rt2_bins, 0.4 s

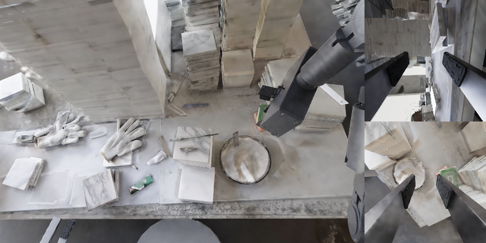R 513 -272 188, 5 21 -98, 92 -38 -4, 37. L 178 264 75, 99 -9 -7, -7 0 -100, 59. Camera 248 -172 696, 41 20 -89, 16 -98 -15

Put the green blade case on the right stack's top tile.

0 94 211 129 133 125 176 138 128 128 128 128 128 128 93
